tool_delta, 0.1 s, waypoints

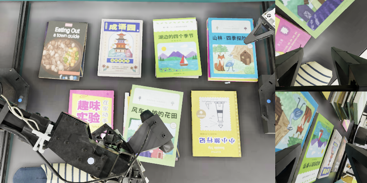R 329 700 342, -68 49 -55, -35 -87 -34, 60. L -43 627 2, 8 99 8, 58 2 -82, 37. Camera 809, -2 97 25, 100 2 0

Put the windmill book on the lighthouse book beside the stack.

R483517530501500501501 L508511504500500513499
